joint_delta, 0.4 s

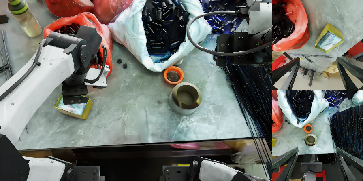R joints -13 78 99 -84 -6 -12, 276 -259 319, 46 -1 -89, 0 -100 1, 98. L joints -17 87 69 -69 -24 61, 276 196 148, 16 37 -91, -96 -17 -23, 98. Camera -2 -4 697, 43 -2 -90, 0 -100 2

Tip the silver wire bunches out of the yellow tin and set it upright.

L439528446513423621500
